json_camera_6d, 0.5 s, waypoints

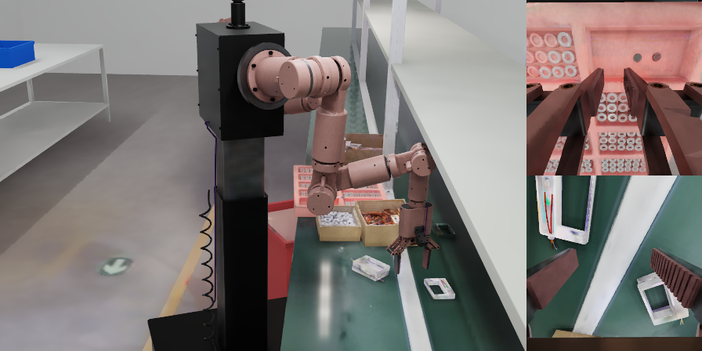R 398 254 1675, 0 94 34, -96 10 -27, 78. L 230 53 2136, 0 94 34, -100 -2 3, 23. Base. Camera 849, 0 -94 -34
{"right": {"position": [0.398, 0.254, 1.675], "rotation": [0.291, 0.326, -0.900, -0.957, 0.102, -0.273], "gripper": 0.078}, "left": {"position": [0.230, 0.053, 2.136], "rotation": [-0.038, 0.338, -0.940, -0.999, -0.017, 0.035], "gripper": 0.023}, "base": [0.000, 0.000, 0.000]}

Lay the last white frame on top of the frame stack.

{"right": {"position": [0.466, 0.276, 1.645], "rotation": [0.045, 0.342, -0.939, -0.999, 0.020, -0.041], "gripper": 0.079}, "left": {"position": [0.273, 0.051, 2.155], "rotation": [-0.038, 0.339, -0.940, -0.999, -0.017, 0.035], "gripper": 0.024}, "base": [0.000, 0.000, 0.000]}
